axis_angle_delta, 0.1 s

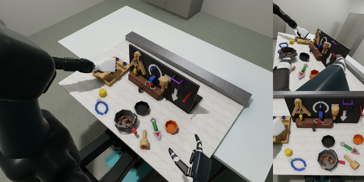R 382 -349 257, 48 88 -6, 83 -43 36, 95, tips -2 28 199, 4 137 199, -12 80 139, -35 88 135, -57 99 133. L 585 303 62, 44 38 -81, 72 -69 7, 17, tips -15 88 186, -7 159 172, 5 111 123, 28 117 119, 51 127 115. Camera 28 -422 942, 47 43 -77, 67 -74 0

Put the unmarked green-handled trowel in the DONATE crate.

right position: 0.0 0.0 0.0; rotation: 0.67 -0.72 -0.18 0.1; gripper: 9.5; thumb: 0.0 0.0 0.0; index: 0.0 0.0 0.0
left position: -0.2 -0.2 -1.3; rotation: 0.12 0.39 -0.91 0.4; gripper: 0.0; thumb: 0.0 0.0 0.0; index: 0.0 0.0 0.0
